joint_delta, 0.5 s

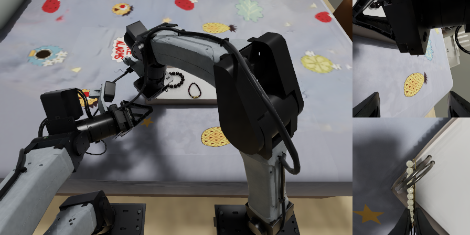R joints 38 121 99 -54 -2 -8, 361 93 77, 17 17 -97, 72 -69 1, 6. L joints 11 56 21 -8 59 -27, 248 103 141, 53 -77 -35, -15 -49 86, 64. Camera -3 10 564, 50 1 -87, 1 -100 0

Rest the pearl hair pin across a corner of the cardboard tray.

R501501499506499501495 L500500500500500500501
